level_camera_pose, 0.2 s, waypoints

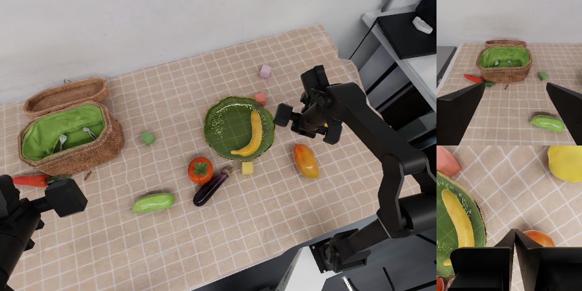R 249 667 319, -5 99 15, 94 9 -33, 0. L -344 454 98, -26 62 74, 95 1 32, 86. Camera 756, 0 93 38, 100 0 0
R562667330495599515594509467000 L414613275474562574595501532086

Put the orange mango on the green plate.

R563667327495599514595509472040
